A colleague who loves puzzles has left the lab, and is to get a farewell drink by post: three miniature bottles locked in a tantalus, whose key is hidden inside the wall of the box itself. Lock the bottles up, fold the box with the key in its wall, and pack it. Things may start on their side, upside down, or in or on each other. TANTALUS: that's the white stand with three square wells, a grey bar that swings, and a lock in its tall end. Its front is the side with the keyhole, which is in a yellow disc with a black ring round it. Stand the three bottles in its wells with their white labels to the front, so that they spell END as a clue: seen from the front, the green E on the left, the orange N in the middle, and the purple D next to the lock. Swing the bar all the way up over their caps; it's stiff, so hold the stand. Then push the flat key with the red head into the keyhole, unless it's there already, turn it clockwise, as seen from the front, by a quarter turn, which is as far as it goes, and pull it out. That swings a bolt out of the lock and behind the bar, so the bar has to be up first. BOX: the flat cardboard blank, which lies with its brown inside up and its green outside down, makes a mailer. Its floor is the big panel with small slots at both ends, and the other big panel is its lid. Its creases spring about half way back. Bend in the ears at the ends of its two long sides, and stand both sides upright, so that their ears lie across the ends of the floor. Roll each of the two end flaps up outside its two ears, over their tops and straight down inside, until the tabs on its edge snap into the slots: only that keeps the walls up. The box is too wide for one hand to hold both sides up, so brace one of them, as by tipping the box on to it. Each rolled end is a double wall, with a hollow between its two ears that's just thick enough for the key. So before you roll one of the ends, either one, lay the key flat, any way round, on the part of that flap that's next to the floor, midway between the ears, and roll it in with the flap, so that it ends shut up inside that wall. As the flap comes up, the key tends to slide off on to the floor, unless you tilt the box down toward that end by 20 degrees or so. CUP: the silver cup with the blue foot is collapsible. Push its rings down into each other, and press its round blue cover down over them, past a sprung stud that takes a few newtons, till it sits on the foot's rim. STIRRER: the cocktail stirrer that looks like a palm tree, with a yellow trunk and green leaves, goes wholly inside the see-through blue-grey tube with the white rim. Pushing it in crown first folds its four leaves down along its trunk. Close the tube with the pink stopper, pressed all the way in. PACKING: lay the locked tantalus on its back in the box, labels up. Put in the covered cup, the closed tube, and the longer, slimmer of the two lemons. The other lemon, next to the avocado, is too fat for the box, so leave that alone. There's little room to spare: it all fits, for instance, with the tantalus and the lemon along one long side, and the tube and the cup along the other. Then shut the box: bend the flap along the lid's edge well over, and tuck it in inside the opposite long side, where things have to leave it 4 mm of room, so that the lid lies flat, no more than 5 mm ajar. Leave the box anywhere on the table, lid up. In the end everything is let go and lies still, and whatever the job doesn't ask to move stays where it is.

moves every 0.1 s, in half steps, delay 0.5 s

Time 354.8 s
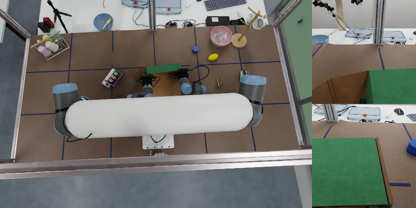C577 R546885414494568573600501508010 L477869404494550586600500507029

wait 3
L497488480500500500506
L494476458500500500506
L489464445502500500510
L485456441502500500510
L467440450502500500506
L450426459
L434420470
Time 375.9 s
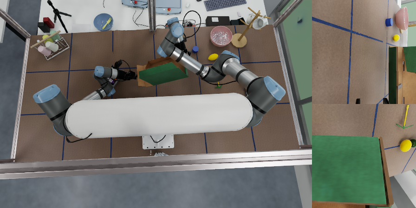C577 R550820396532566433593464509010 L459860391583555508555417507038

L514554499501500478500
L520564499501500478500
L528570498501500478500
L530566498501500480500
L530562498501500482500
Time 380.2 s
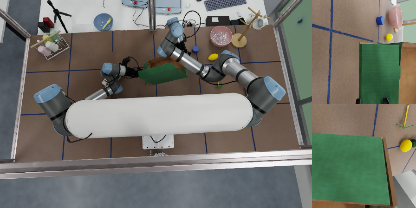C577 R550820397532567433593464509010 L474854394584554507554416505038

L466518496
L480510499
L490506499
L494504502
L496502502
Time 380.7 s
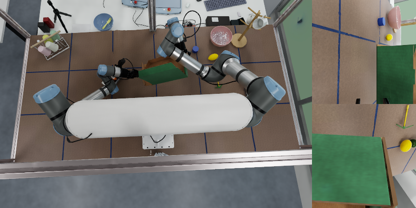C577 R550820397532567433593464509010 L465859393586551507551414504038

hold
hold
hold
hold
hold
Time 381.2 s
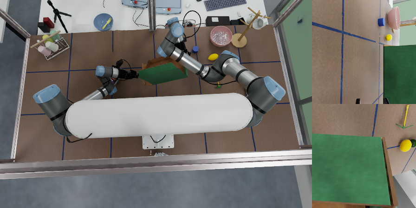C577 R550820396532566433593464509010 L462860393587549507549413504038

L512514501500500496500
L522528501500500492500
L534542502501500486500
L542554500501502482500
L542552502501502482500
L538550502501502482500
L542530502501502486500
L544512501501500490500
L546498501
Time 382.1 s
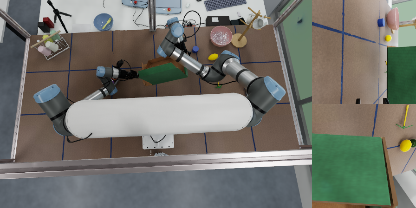C577 R550820396532566433593464509010 L463863394588547508547412504038

L548488501
L536476500
L522468499
L514458497500500502500
L506452496
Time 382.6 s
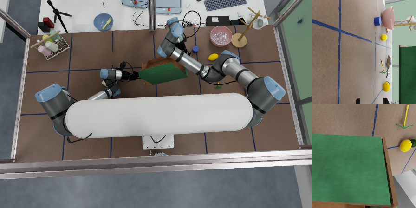C577 R550820396532566433593464509010 L469869394591540507540408503038

L502448498500500508500
L504448500499500510500
L510448501499502514500
L514448501499502516500
L518454501499502518500
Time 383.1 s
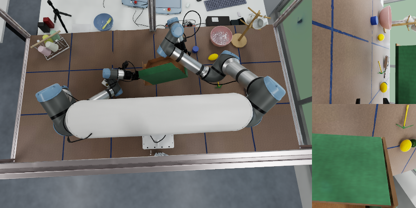C577 R550820396532566433593464509010 L473866394592539508539408503038

L520458499499500520500
L522462499499500520500
L524466499499500520500
L518474499499500514500
L512482499499500510500
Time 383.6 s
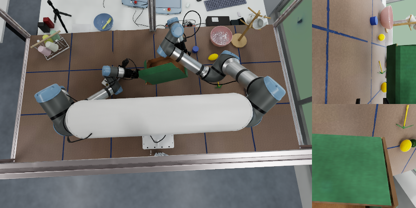C577 R550820396532566433593464509010 L474858395589544507544410504038

L508488498
L506492500
L504494500
L504496500
L504496500
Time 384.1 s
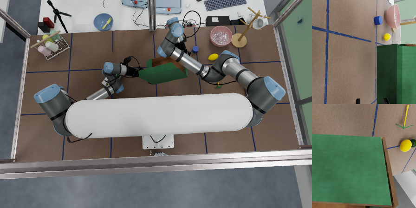C577 R550820396532566433593464509010 L477854395584553507553415505038

L502496500
L502498498
hold
hold
hold
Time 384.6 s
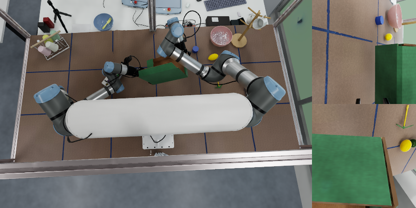C577 R550820396532566433593464509010 L478853395583555507555416505038

hold
hold
R500526500500500504490 L496520500500500502500
R500550502500500506490 L494538500500500506500
R500582502499500510490 L490560499499500510500
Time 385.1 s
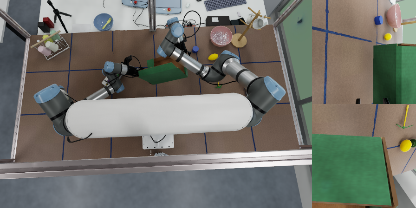C577 R550820396532566433593464509010 L478852395583555507554416504038

R500604502497500512490 L486578501497500514500
R500620502497500512490 L484588501497498516500
R500628502497500512490 L482594501497498518500
R500632504499500514490 L484596501497498518500
R502632504499500514490 L484596503499498518500
R502634504499498514490 L484596503499500518500
R502634502497498514490 L484596501499500518500
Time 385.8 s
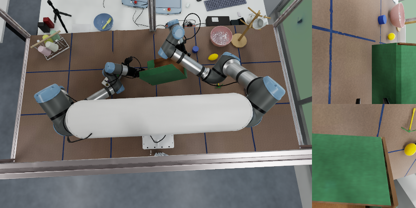C577 R549828397530568433594467509010 L478857395582557507557418504038

R500634502497498514490 L486596501497500518500
R500634502497500512490 L488596501497500518500
R500634502497500514490 L490594501497498518500
R502634502499500512490 L490594501497498518500
R502632502499500514490 L492594502499498518500
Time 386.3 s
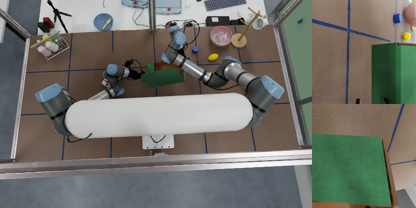C577 R549847398525569432596474510010 L475871395577564507564423505038

R502632502499500514490 L492594502499498518500
R502618502499500512490 L494584502499500514500
R502604502497500510490 L494574502499500512500
R502584500 L496562502499500510500
R502568500 L498554502500500508500
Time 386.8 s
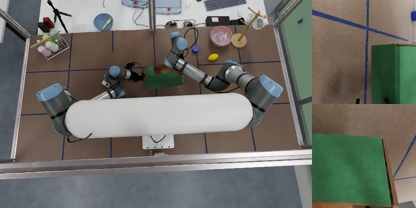C577 R549867398521570432598481511010 L474885395571571506570429506038

R502546498 L498540502
R502530498 L498526500
R502518498 L500516500
R502510498 L500508500
R504506498 L500506500
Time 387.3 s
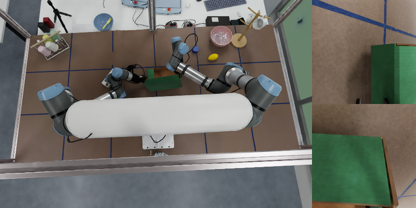C577 R548884399517571432599487511010 L473896395566575506575434507038

R504504498 L500504500
R504502498
hold
hold
hold
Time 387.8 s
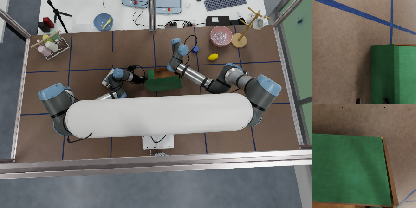C577 R548888399517571431599488511010 L473900395564576506576436507038

hold
hold
hold
hold
L498482500500500498500
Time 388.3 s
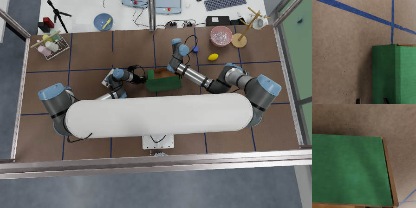C577 R549888399516571431599488511010 L473901395564577506576436507038

L496466500498500496500
L494452500498500494500
L490444501500500492500
L502454502500500492500
L514466503501500490500
L526478504500500492500
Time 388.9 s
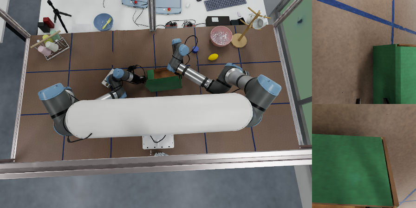C577 R549888399516571431599488511010 L473900395564577506576436507038

L534486504
L540496506500500502500
L542502504500500508500
L540514504499500516505
L538520504499500522505
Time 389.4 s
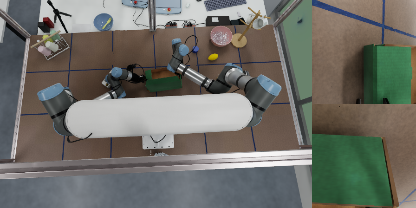C577 R549888399516571431599488511010 L473894395567574506574433507038

L534522502498500530505
L528524502498500538505
L520526501495500550500
L512524501494500562500
L506528498494500564494
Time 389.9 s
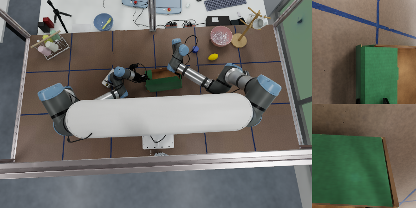C577 R549888399517571431599488511010 L478894396565575506575434507038

L498532498494500566494
L494532496495500560491
L492530496495502554491
L490528495496502538482
L488526497496502526484
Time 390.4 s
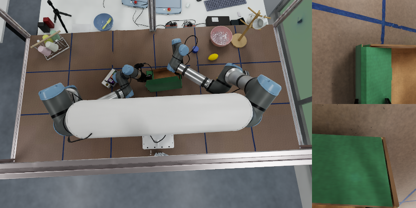C577 R549888399517571431599488511010 L482898397548588504587452508043

L490520497499500514486
L492514500500500508487
L496508500500500504474
L498506500500500502479
L498504500500500502479
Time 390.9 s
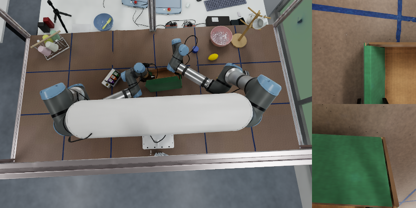C577 R549888399516571431599488511010 L482902396520598502598480509035

L498504500500500500479
L498502500500500500488
L500500500500500500491
L500500500500500500491
L500500500500500500491
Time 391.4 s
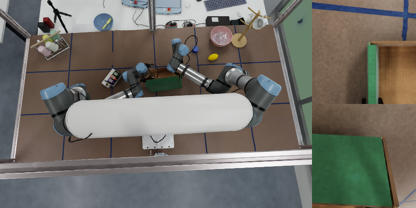C577 R549888399516571431599488511010 L481904396516599501598484509017

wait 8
R498500500500500500524
R498500500500500500524
R498500500500500500524
R498500500500500500524
R500500500500500498513
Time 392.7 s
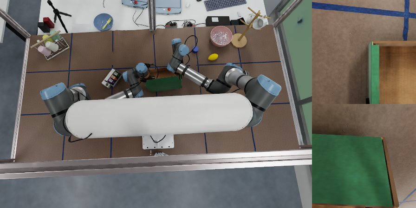C577 R549888399517571431599488511010 L481904396515599501598485509009

hold
hold
hold
hold
hold
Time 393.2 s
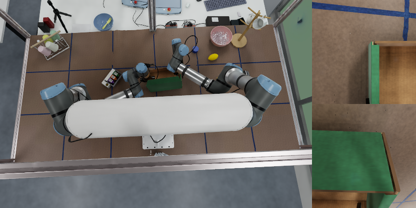C577 R549888399516571431599488511033 L481904396515599501598485509009

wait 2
R495482518
R490462537
R486432567
R483408593
R491406592
R499412584
R519432581506492506500
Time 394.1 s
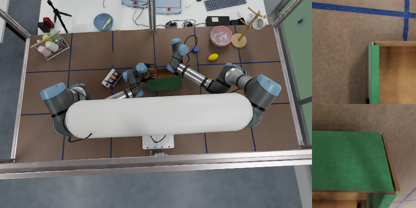C577 R548888399517570431599487511033 L481904396515599501598485509009

R537450582508486508500
R558466600519464521511 L499492486500488506491
R573478614528444532511 L500484474497476510491
R588488633536428540519 L501478456497462514491
R600494648541418546518 L505474444497452516491
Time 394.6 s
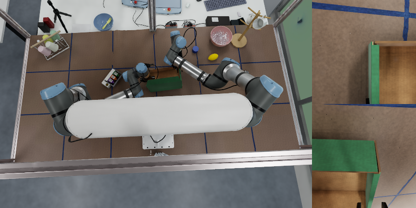C577 R547877410517570431599487511033 L481904396515599501598485509009

R607498658543412549516 L512478433497436514491
R611498663545410551515 L517482423497424512491
R613498667547408551516 L527488419497416510491
R613498667547408551515 L533492418498410506491
R611498663547406549517 L541494420498408504491
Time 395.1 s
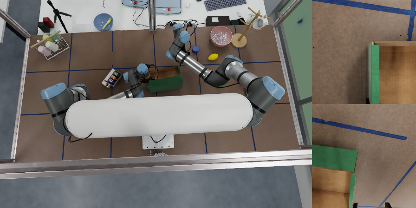C577 R555872425521579443595497530044 L480903393512599501598488517009

R607500658547406549516 L550494425498406502491
R596506640542418542512 L560494433500406500491
R587510623536428538512 L566494440500408500491
R571522596524450527505 L571494450500408500491
R558534575515468517500 L577494458500410498491
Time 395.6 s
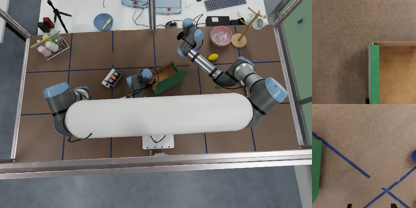C577 R570872449518595473570507571063 L483902382504600503584495553009

R543542555510484509500 L580496469500410500491
R534546540506492504500 L581498477500410500491
R523534525 L585498489500410500491
R513520519 L586498497500408500491
R507510510 L588498509502408500491
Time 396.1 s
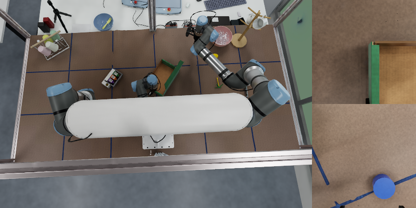C577 R583874469503600497535502594079 L491901372502600504550496587009

R506504506 L589496519502406500491
R504500504 L588496533502404500491
R502500504 L590496543500402500491
L585496557500400498491
L582496571500398498491
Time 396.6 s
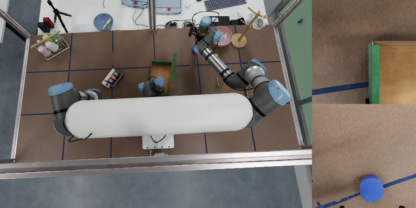C577 R588880475500600500530500595080 L503901369500600504505496600009

L577494587500394498491
L572494598498392496491
L562496602498396496491
L554498603498402496491
L539500588498420496491
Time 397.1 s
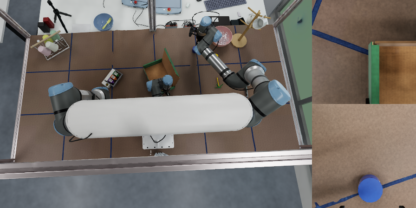C577 R588881475500600500530500595080 L516901373497600504456495590009

L528502576498436496491
L517506553498458494491
L510512535498474492491
L507510520498486494521
L505506512498494496521
